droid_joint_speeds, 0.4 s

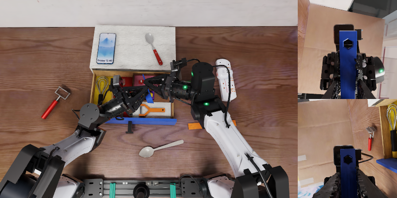R joints 14 84 51 8 -56 72, 345 -28 245, 32 91 -25, -12 -22 -97, 15. L joints -27 91 29 73 36 -110, 318 -15 246, 46 -88 14, 12 22 97, 17. Camera 75 -21 866, 32 -1 -95, -1 -100 1

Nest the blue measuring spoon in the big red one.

[-0.04, 0.01, 0.02, 0.00, -0.07, -0.10, 1.00, 0.09, -0.20, -0.13, 0.01, 0.07, 0.05, 0.68]
